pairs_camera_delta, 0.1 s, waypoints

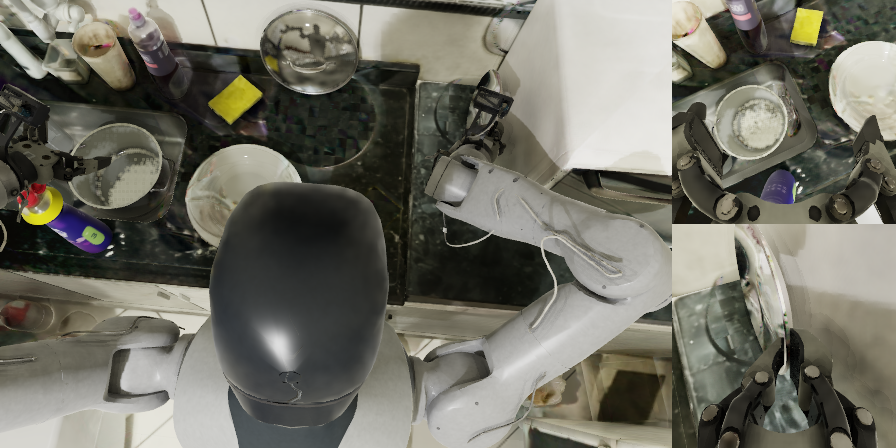R 337 -207 993, 47 -57 67, 87 43 -24, 4. L -458 -148 819, 37 -51 78, 87 48 -10, 120. Camera 1008, 1 -30 -95

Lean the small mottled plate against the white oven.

R: position x=+3 y=-1 z=-1 rotation rx=+0.4 ry=+0.8 rz=+0.1 grip=-4 | L: position x=+0 y=+1 z=+1 rotation rx=+0.1 ry=-0.1 rz=+0.0 grip=+1
